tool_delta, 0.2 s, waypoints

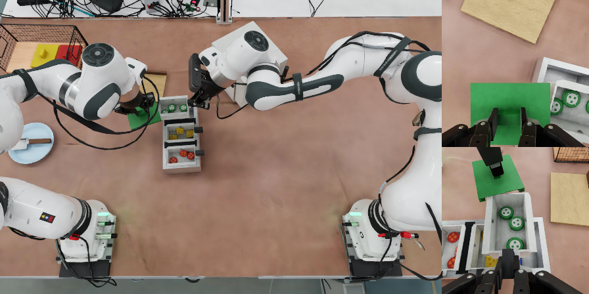R -101 841 482, -57 82 -4, -7 0 100, 17. L -284 837 443, -1 99 12, 94 -3 33, 32. Camera 1044, 0 94 34, 100 0 0

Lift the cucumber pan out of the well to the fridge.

R500500500500500500483 L515502505501500505468
